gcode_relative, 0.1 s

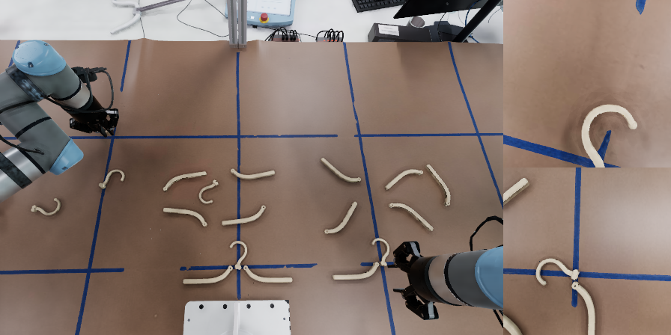R 167 -355 156, -1 0 -100, -100 -3 1, 45. L 604 386 43, 0 0 -100, 25 -97 0, 17. Camera 190 -22 798, 36 -3 -93, -3 -100 2

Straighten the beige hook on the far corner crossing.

T1 G91 G1 X0.0 Y0.0 Z0.0 A0.0 B0.0 C0.0 S45.3
T2 G91 G1 X0.3 Y1.2 Z-0.3 A0.0 B0.0 C0.0 S0.4
